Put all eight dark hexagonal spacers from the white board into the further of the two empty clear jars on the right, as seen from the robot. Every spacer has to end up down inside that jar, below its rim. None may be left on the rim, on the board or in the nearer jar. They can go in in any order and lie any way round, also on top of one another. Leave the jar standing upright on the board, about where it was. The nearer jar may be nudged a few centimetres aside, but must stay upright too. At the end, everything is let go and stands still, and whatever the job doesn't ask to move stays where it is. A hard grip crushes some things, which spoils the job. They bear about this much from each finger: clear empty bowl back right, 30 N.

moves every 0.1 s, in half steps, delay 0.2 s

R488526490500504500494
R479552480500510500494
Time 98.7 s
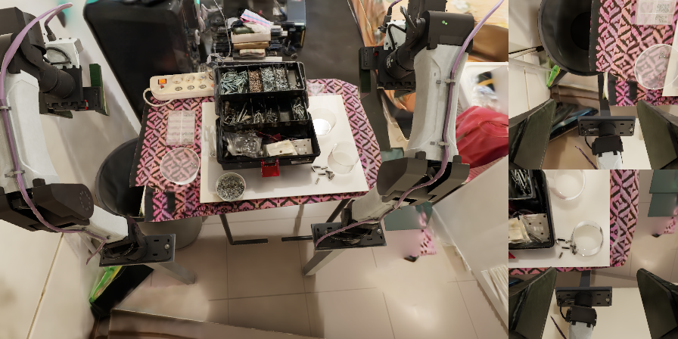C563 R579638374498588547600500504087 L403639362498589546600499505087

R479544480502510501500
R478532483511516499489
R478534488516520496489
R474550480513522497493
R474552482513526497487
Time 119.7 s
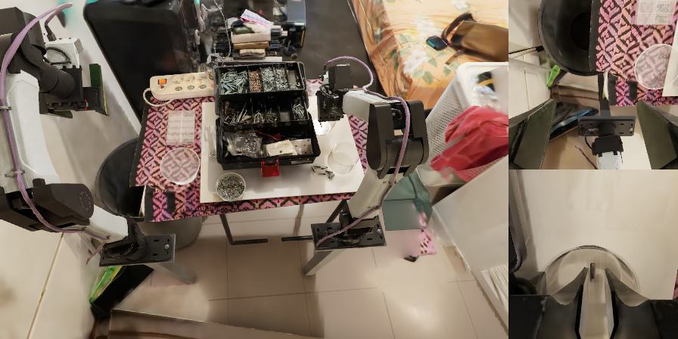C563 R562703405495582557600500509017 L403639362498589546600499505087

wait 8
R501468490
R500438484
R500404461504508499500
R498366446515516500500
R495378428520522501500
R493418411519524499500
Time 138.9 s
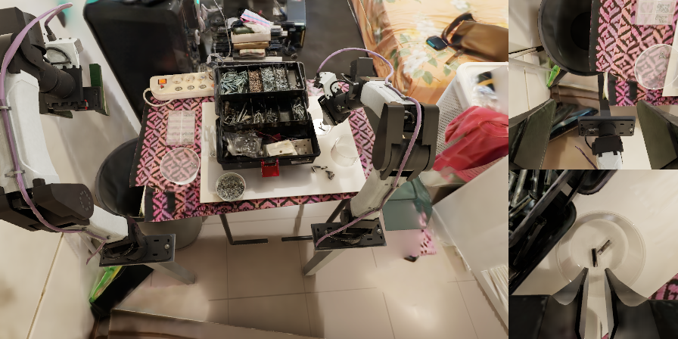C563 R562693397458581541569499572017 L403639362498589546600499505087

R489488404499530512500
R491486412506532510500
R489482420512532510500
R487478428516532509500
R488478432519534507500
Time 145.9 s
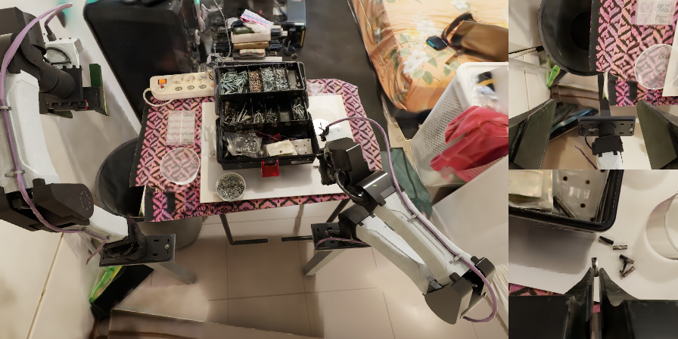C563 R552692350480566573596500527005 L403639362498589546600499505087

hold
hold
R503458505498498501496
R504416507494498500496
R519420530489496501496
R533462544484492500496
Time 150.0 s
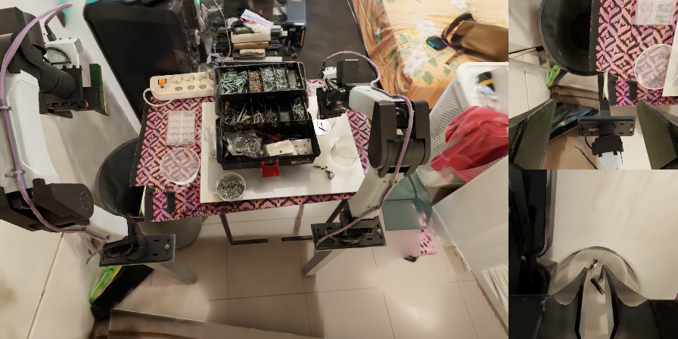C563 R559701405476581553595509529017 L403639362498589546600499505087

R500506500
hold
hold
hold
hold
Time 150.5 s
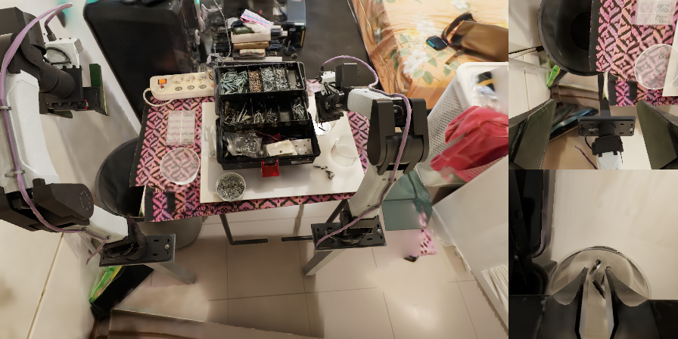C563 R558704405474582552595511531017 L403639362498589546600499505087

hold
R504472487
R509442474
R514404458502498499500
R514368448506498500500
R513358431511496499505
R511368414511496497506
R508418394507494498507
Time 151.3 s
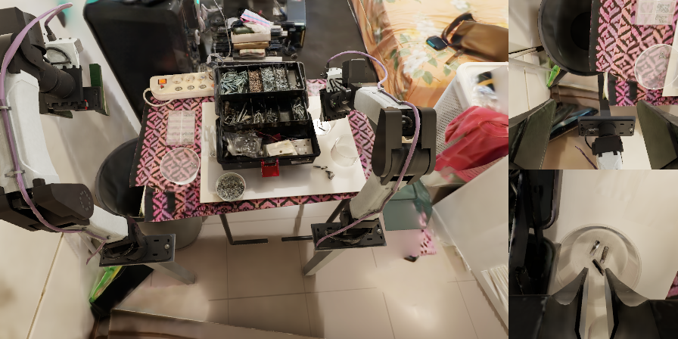C563 R561693400474581553595510531018 L403639362498589546600499505087

R505462385503494497500
R503498383497496497500
R502510388497496497500
R504504395501496498500
R503502399504496499500
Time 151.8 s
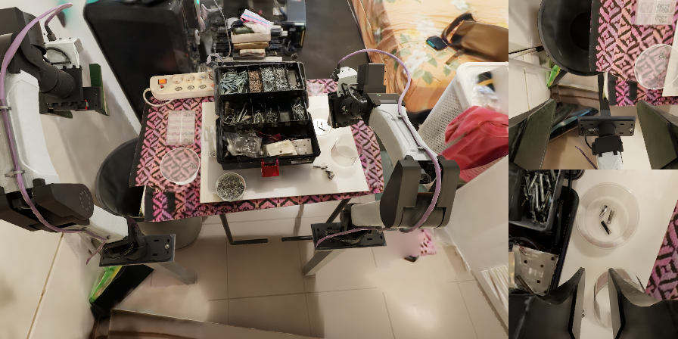C563 R562680384474576559594505534025 L403639362498589546600499505087

R501508401504496499507
R499518400504496499507
R497522406502496499505
R491544429501496498500
R484562452501496498500
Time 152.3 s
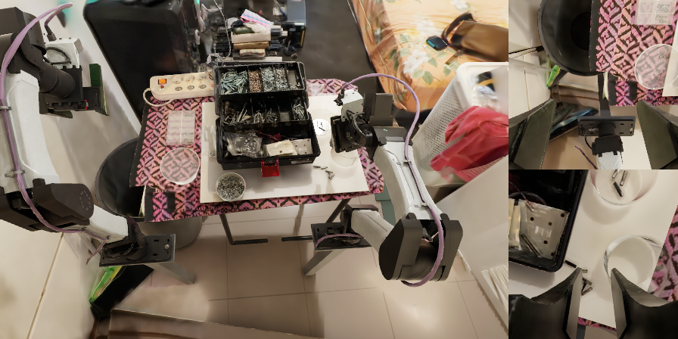C563 R563683366474573563593502536031 L403639362498589546600499505087

R482572466501496498500
R487542488507498498500
R493518510513502497500
R494510523515504498500
R495516519513506499500
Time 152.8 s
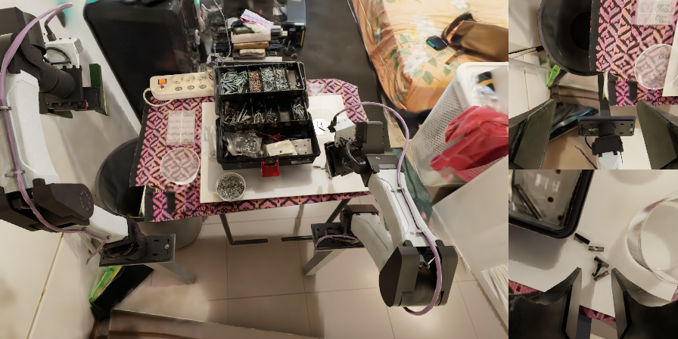C563 R561696356472576559592503540032 L403639362498589546600499505087

R495516517511506499500
R497510518511508499500
R497506518511506499500
R498506516508506500500
R496506513506506500500
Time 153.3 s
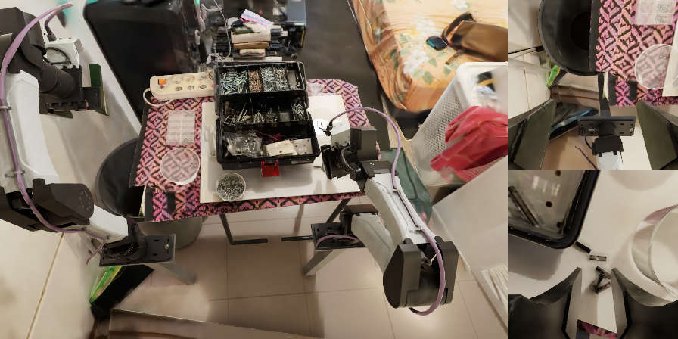C563 R559701357471573562591502540032 L403639362498589546600499505087

R496508513506506500500
R497504512506506500500
R499500510506506500500
R499494510506506500500
R500492508506506500500
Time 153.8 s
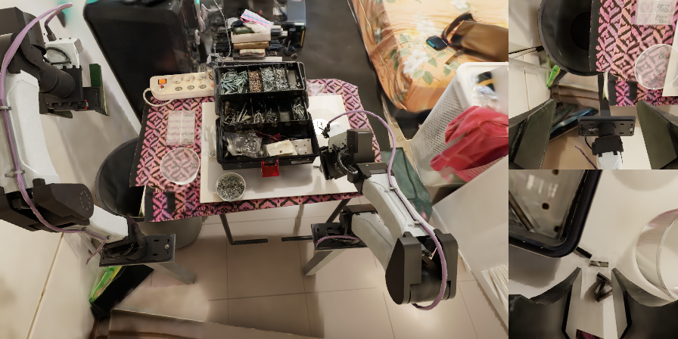C563 R559704358471573562592502540032 L403639362498589546600499505087

R500494506504506499500
R500494506504506499500
R503496505
R503496505
hold
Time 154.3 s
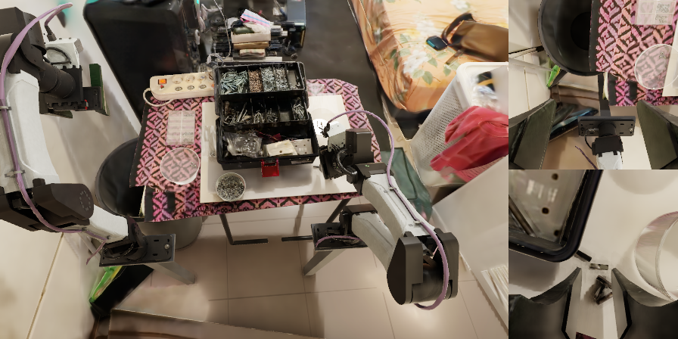C563 R558704359472572563592501539032 L403639362498589546600499505087

hold
hold
hold
R500506500
R499512502
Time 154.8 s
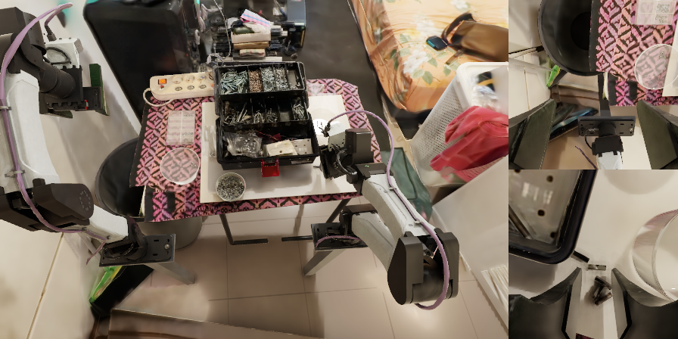C563 R559704359474572564593500537032 L403639362498589546600499505087

R499518502
R499512504
R499512502
R500512500
R501512498
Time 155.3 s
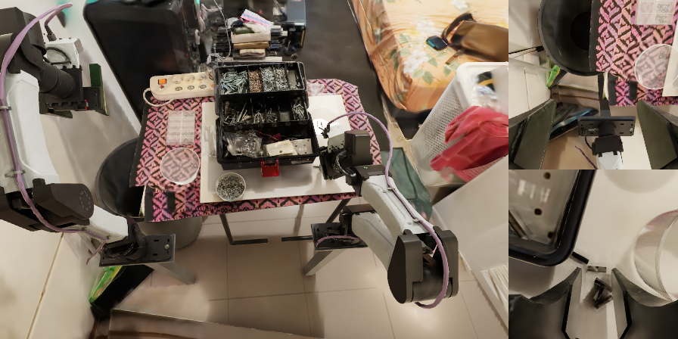C563 R559705359474572565593500537032 L403639362498589546600499505087

R500506500
hold
hold
hold
hold
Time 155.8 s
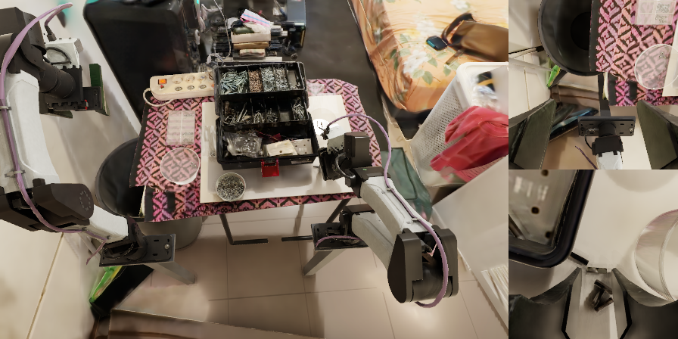C563 R559707359474571565593500537032 L403639362498589546600499505087

hold
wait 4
R500502500
R500504500
R500504500
R501504498
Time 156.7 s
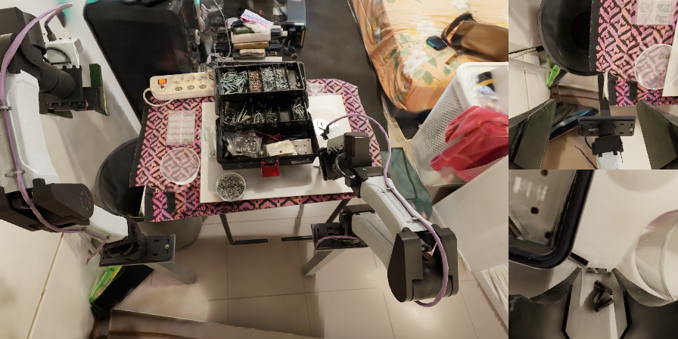C563 R559707359474571565593500537032 L403639362498589546600499505087

R501504496500500500468
R501504496498500499468
R499504496498500499481
R500506494498500499481
R500504494498500499481
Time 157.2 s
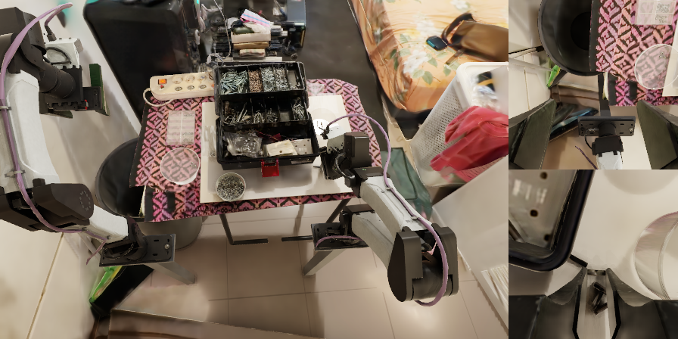C563 R559707360474570566593500537019 L403639362498589546600499505087

R501492496
R501482498
R501462496
R501440496
R500412500
R499396502
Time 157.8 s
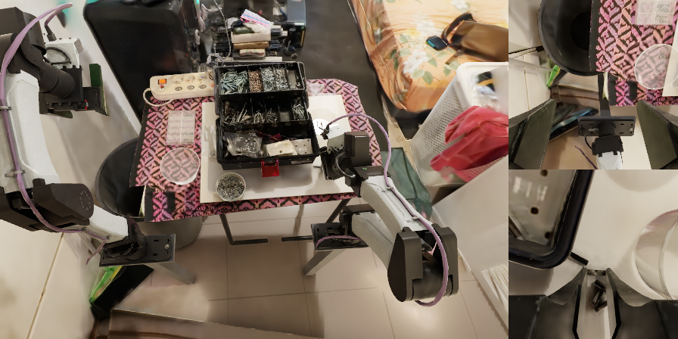C563 R559706359474572564593500537019 L403639362498589546600499505087

R501424496
R503460490
R502486486494500500490
R500488492
R501482498
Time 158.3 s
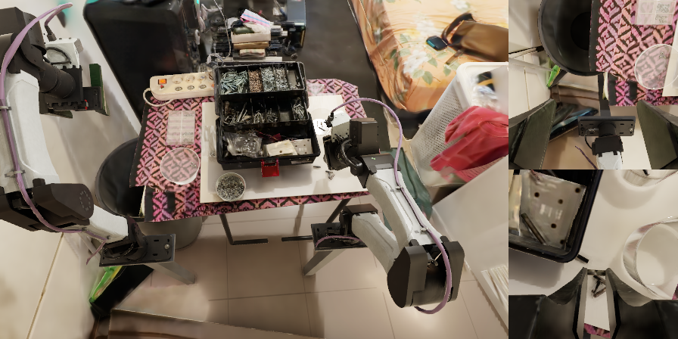C563 R559694360474571565593500537019 L403639362498589546600499505087

R499480502
R499478504
R497482503
R498490501
hold
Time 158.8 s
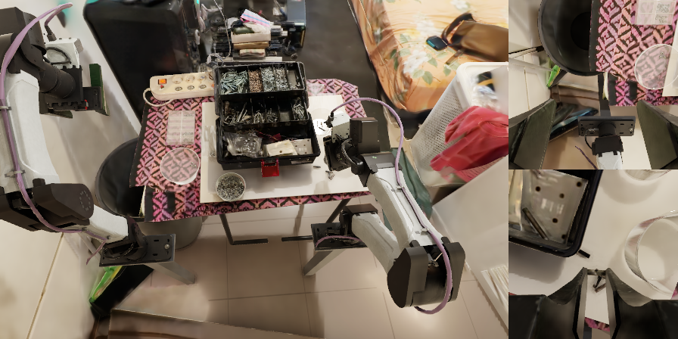C563 R559693359474572564593500537019 L403639362498589546600499505087

hold
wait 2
R502490530498498499490
R504480559494496498490
R507478572495496496490
R506490583495494496490
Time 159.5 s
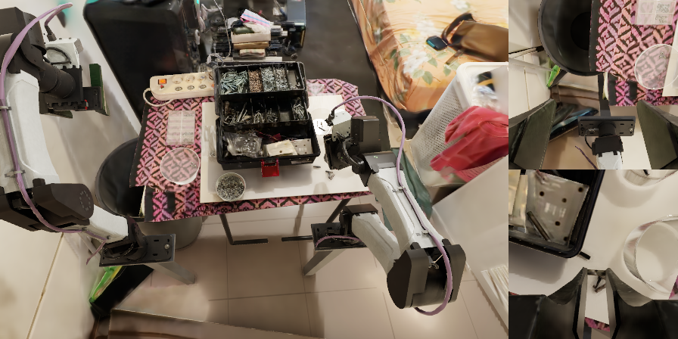C563 R559690361473572564593501538019 L403639362498589546600499505087

R505494586497494495490
R504488597501494496490
R505490603501494496490
R505496601499494496490
R506500597499494496490
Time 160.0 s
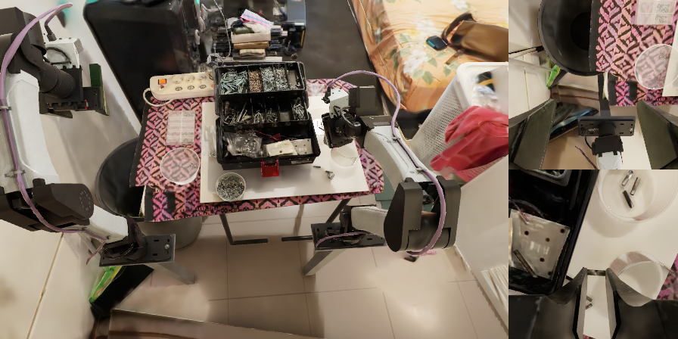C563 R559689376474579556591502540019 L403639362498589546600499505087

R505514593497492495490
R505528586497494495490
R503536580497494497490
R503530555
R503532542
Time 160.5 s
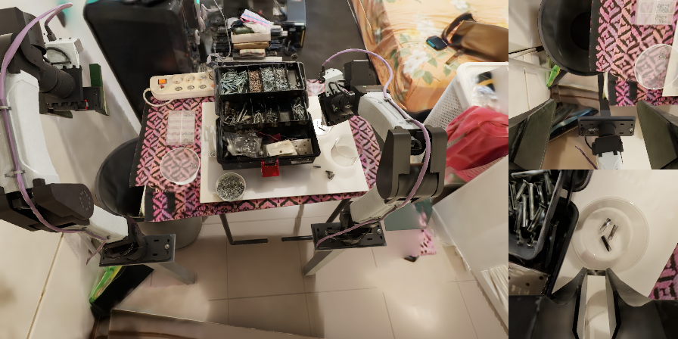C563 R560690394474582551590502544019 L403639362498589546600499505087

R502534532
R502542532
R501542527
R500540523
R501540519
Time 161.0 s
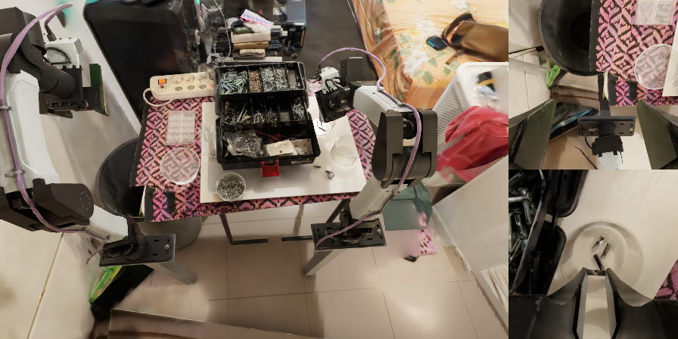C563 R559695400473582550589502545019 L403639362498589546600499505087

R500540515
R499544510
R500544508
R498544506
R500540500
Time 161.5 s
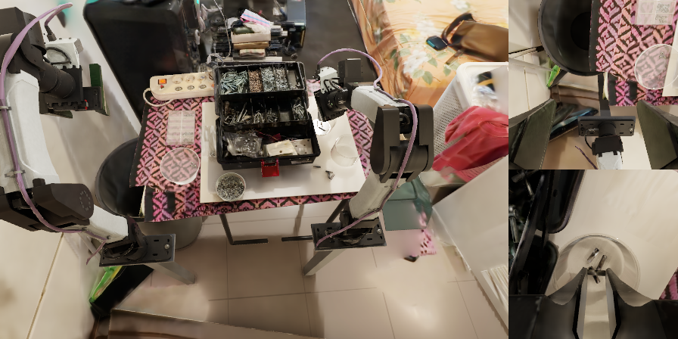C563 R559697403473581552589501545019 L403639362498589546600499505087

R499536498
R500534494494500498514
R500534494494500498510
R502534494494500498508
R502534494
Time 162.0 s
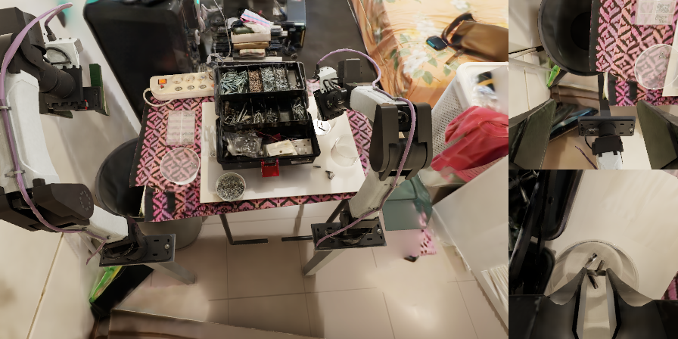C563 R559698404473581553589500545025 L403639362498589546600499505087

R502530494
R502518494
R502506499
hold
hold
